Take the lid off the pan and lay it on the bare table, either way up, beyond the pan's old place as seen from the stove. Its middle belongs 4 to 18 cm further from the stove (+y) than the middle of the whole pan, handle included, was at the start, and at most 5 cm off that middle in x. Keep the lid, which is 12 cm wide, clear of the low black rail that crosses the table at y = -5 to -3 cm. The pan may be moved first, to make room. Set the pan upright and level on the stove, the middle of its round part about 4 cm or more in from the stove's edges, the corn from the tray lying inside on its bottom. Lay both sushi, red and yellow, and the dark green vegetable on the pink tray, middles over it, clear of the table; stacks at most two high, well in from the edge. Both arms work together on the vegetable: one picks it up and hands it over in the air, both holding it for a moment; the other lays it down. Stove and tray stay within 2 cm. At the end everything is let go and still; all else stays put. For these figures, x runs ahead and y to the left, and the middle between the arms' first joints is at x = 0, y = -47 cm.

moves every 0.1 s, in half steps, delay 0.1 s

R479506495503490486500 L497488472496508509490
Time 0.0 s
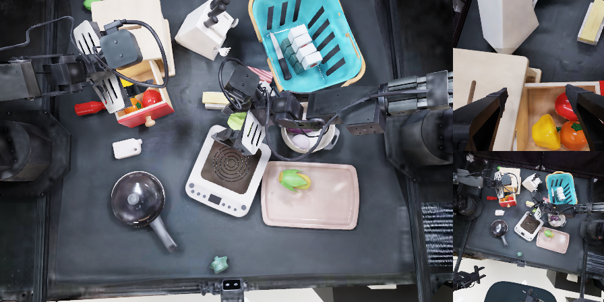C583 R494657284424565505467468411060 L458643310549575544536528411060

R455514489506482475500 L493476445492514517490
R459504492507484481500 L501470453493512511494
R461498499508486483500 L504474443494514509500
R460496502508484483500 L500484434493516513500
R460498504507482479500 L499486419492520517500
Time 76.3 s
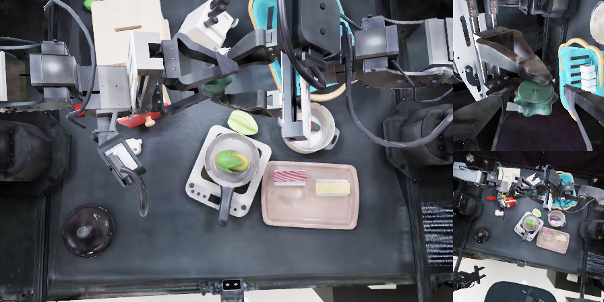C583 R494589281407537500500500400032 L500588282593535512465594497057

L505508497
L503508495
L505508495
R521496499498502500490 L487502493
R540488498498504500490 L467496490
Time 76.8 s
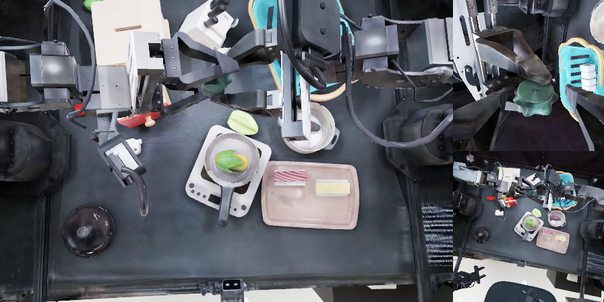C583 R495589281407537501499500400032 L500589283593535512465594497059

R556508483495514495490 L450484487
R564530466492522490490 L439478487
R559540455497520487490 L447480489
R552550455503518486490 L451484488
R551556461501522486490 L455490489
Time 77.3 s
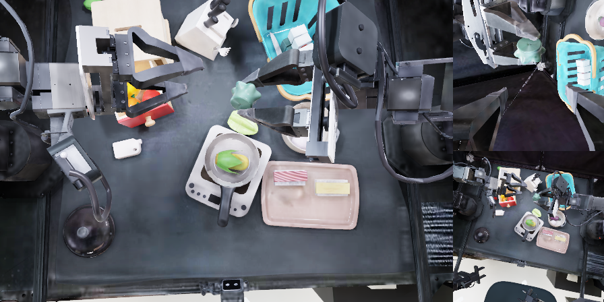C583 R504592277410542511484491402032 L489584281593535512465594496060

R548558463499522485490 L457488489
R547560460499524485490 L465494491
R546564462499526485490 L471496493
R542564463499524485490 L477502492
R540572463500524484490 L489504493
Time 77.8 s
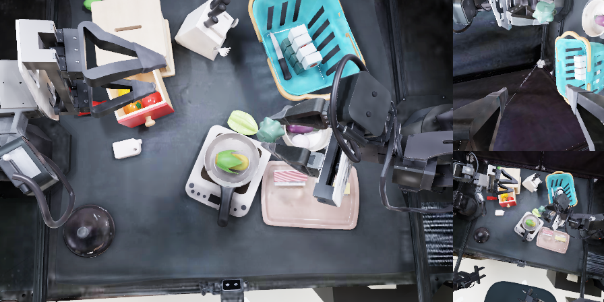C583 R514603268418551525464487407032 L480581280593535512466594496060

R540574465498526483490 L497508495
R539574466498526483490 L503510495
R539574466498526483490 L503508495
R539576468498526483490 L505510497
R539574468498524485490 L503508497
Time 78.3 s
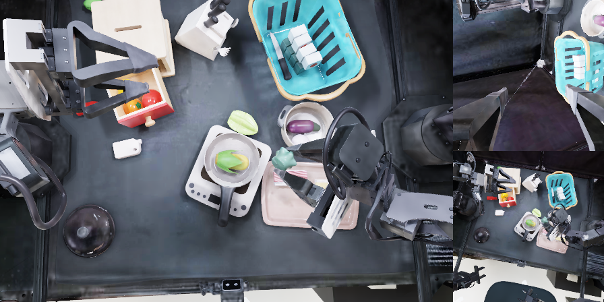C583 R521617260430561537445487418032 L479580280593535512465594496060

R537574468498524485490 L503508497
R537574468496526484490 L503508497
R534572469498526485490 L505510497
R532570469495526486490 L505510497
R532570471495526486490 L505510497
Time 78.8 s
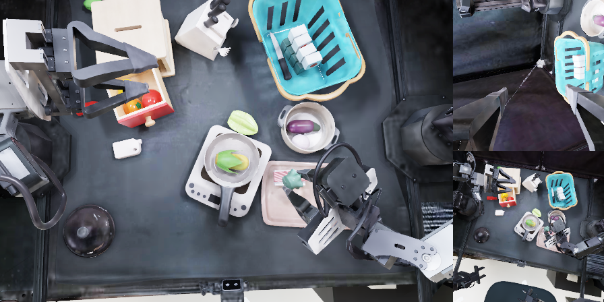C583 R528633253446571545428489432032 L479580280593535512465594496060

R530568472495524486490 L505510497
R527570474495524486490 L505510497
R527574476495526486490 L503508497
R526572478495526486490 L503506497
R523572481493526486490 L503506497
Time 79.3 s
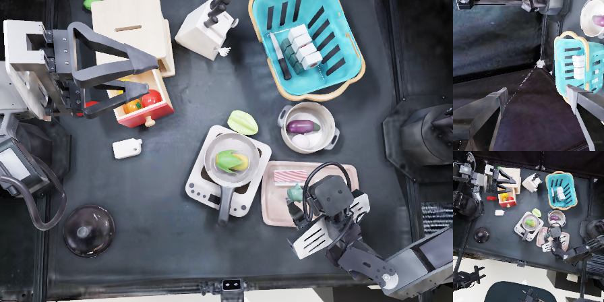C583 R533649247463579550414492449032 L479580280593535512465594496060

R522576485493526486490 L503506497
R517570490495524486490 L503506497
R513572497497520489490 L502508499
R508572502496518491490 L504506499
R507560506500510494490 L504506499
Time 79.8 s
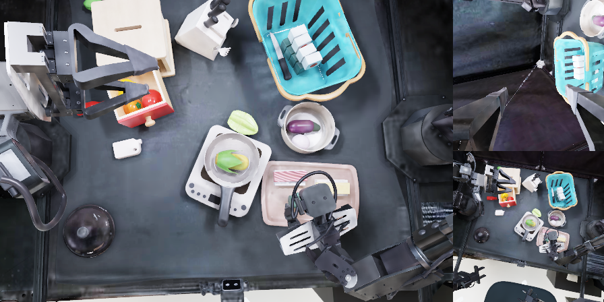C583 R537666243480584550406498465032 L479581280593535512465594497060

R504544507 L504506499
R504522509502502500522 L504506499
R505508512504500501522 L504506499
R507504512504500499518 L504506499
R509502515507500498500 L504506499
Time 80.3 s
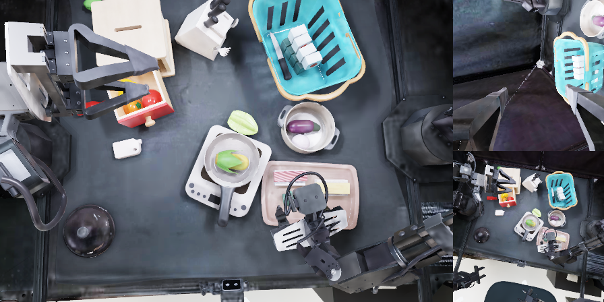C583 R536673242482586548405498468050 L479581280593535512465594496060

R511500515505500497500 L504506499
R509500515505500497500 L502504499
R509498515 L502504499
R509498513
R509494513
R513474507
R513452499
R518430511
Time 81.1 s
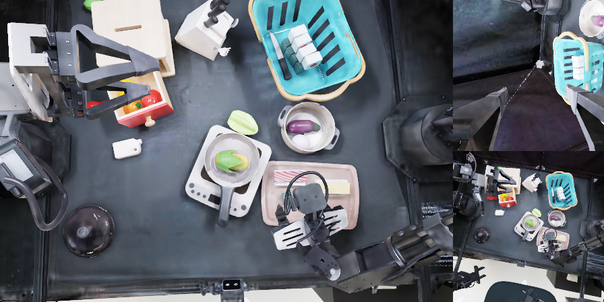C583 R537672243484585550405500469052 L479581280593536512465593497060

R523416522
R527422531
R531432549
R536438563
R537440573
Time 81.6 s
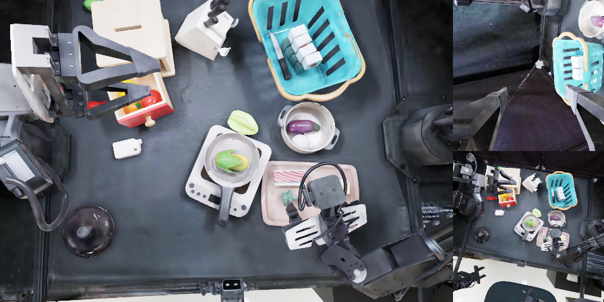C583 R540658247483586549405499468052 L479581280593536512464593496060

R527460556
R529464557
R530466561
R530464563
R527470556
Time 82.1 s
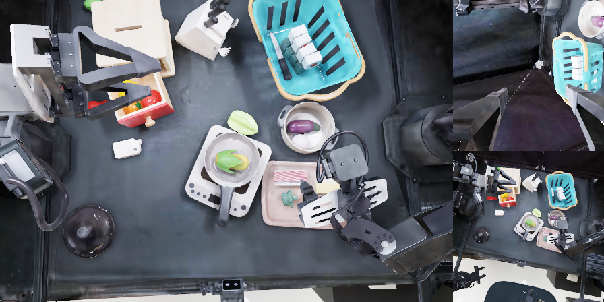C583 R544649257483586548405499468052 L479581280593536512464593496060

R523482541506500500500
R519486538506500500500
R518490533507500498500
R518490535505500497500
R518492533
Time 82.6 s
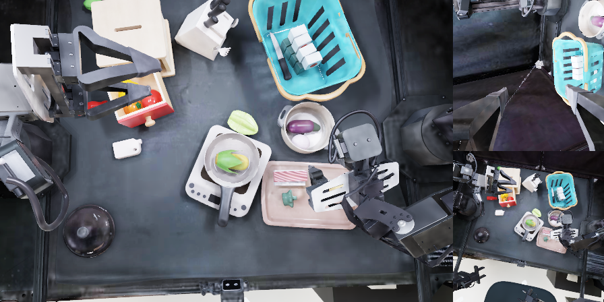C583 R547645264483586549405498469052 L479581280593536512464593496060

R517492531
R518494529
R518494529
R516494527507500498500
R513498522507500498500
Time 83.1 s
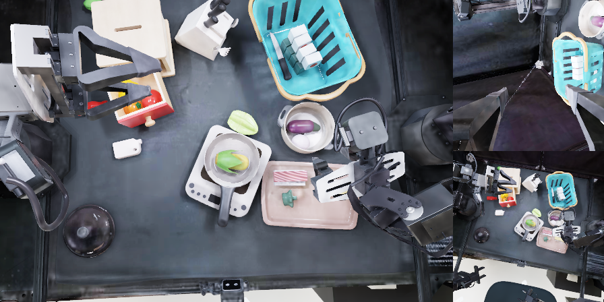C583 R548644267482586548405498469052 L479581280593536512464593496060

R512500517505498497500
R511500515
R511500513
R509502513
R509502513
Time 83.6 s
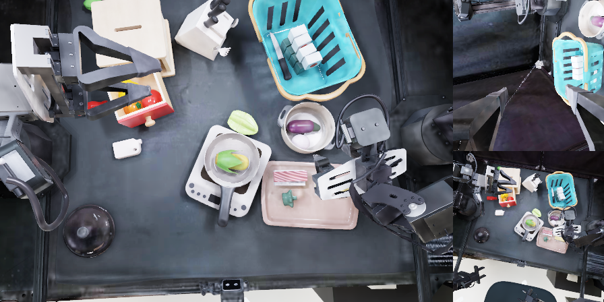C583 R549643268482586549405498469052 L479581280593536512464593496060

R509502513
R511502513505500497500
R510502511
R511502513505500497500
R511502513505500497500
R512502511
R511502513505500497500
R510502511
R511502513505500497500
R512502511
R511502513
R511502513505500497500
R511502513505500497500
R510502511
R511502513
R508500510
R506500510
R506500508
R506502508
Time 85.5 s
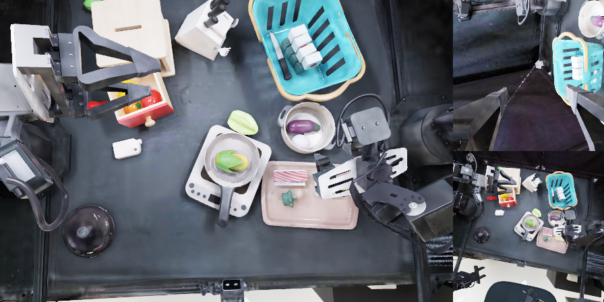C583 R549643269483586549405499469052 L479581280593536512464593496060

done
